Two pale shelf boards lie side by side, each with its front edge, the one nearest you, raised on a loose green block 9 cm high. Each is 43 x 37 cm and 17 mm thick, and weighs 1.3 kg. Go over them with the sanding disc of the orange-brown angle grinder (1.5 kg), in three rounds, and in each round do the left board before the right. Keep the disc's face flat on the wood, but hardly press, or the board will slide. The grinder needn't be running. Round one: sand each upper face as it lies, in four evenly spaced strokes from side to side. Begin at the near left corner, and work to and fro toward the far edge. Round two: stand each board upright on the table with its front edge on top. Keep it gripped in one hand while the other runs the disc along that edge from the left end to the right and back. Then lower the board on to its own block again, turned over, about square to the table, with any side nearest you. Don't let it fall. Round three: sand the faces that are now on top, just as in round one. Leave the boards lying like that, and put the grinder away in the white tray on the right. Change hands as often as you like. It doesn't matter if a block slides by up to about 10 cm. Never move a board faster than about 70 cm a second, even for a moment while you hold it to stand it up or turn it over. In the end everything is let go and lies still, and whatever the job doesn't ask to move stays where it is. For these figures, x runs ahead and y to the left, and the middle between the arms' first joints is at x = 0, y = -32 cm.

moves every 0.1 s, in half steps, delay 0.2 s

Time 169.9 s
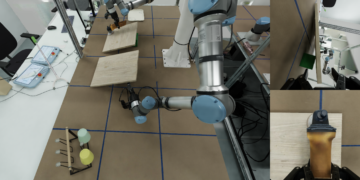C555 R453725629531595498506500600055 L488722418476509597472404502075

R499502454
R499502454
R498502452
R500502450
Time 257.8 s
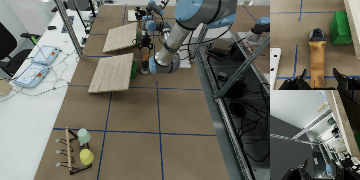C555 R500696649451468419529581450075 L523732520498594467400500504083

R491518538545498510500 L503502497
R490518536542498508500
R489524534543496506500
R491528532545496503500
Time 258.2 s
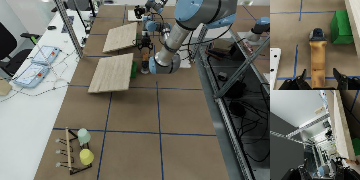C555 R499698654453481414525590466075 L524732519499594467400500504083

R490530530542496502500
R491536526536496502500
R491540519529496500500
R492542515522496498500
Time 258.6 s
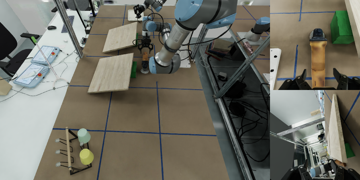C555 R498701658455496411524595483075 L524732519499594467400500504083

R490544509518496497500
R490548509516496497500
R492544509513496496500
R493544504510496497500
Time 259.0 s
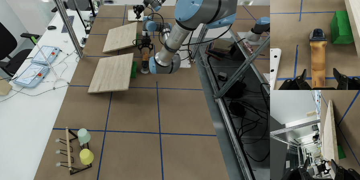C555 R497707660456505410526596493075 L524732519499594467400500504083

R494542500505496496500
R493540498
R494538493
R496536493501496498500
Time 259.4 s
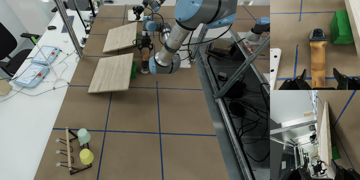C555 R497712660458509410527596497075 L524732519498594467400500504083

R496532493
R494528493
R496526493
R496524493499498498500
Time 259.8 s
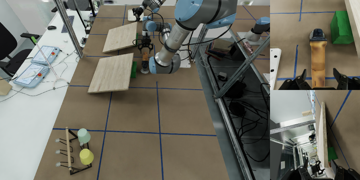C555 R496716660459510409528596498075 L524732519498594467400500504083

R496522493
R496518495
R496516495
R496514495
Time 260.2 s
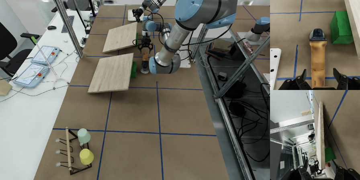C555 R496719659460510409529596498075 L523732519498594467400500504083

R496514495499498498500
R496512495
R494510495
R496510495
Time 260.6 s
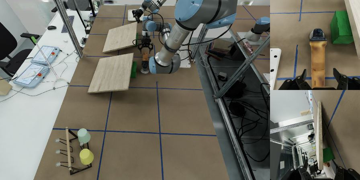C555 R496721659460510409529596498075 L524732519498594467400500504083

R496508495
R497508497
R497508497
R497508497
